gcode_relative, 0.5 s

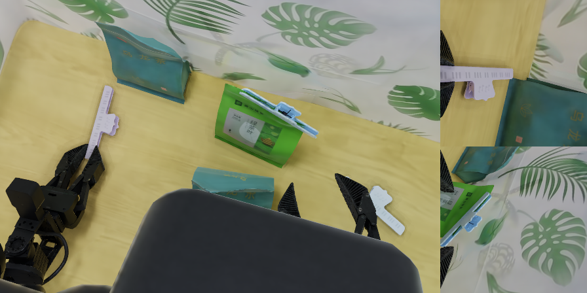R 253 -66 321, 77 44 -47, 50 -87 -1, 61. L 234 335 13, 89 -1 -45, 9 -98 20, 18. Camera 110 25 1078, 19 6 -98, 31 -95 0

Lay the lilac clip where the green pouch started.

T1 G91 G1 X0.0 Y0.0 Z0.0 A0.0 B0.0 C0.0 S62.1
T2 G91 G1 X-3.8 Y0.4 Z10.7 A0.1 B0.1 C0.3 S36.0
